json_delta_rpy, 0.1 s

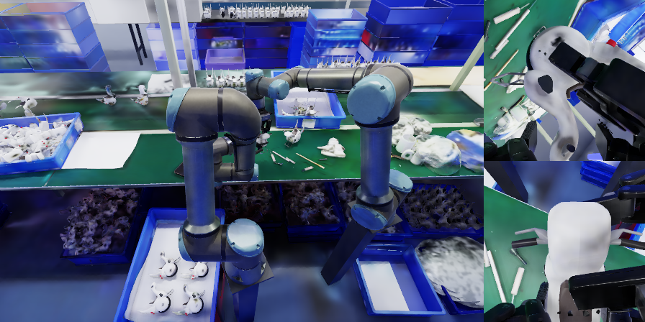R 468 44 172, -21 -1 -98, -6 100 1, 50. L 422 43 228, 24 -95 -21, 75 4 66, 62. Camera -342 450 927, 66 -26 -71, -37 -93 0

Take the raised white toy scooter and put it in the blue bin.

{"right": {"grip": 0.12}, "left": {"position": {"x": -1.0, "y": 2.6, "z": 0.7}, "grip": 0.71}}
